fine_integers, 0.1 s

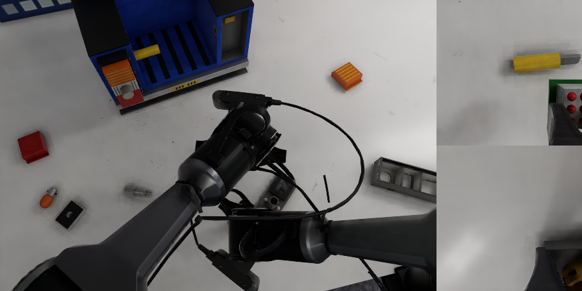R 171 -31 17, 16 -20 -97, 77 64 -1, 44. L 289 -21 92, 22 -7 -97, -34 -94 -1, 17. Camera 91 66 683, 36 -9 -93, -24 -97 0
17109,-3125,1748,12304,26363,-1704,4370,28933,-2124,9225,30458,-5382,3562,1728

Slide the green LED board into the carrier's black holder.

16178,-2572,2335,9484,27425,-1070,3164,27692,-1761,8869,30879,-2434,4031,224
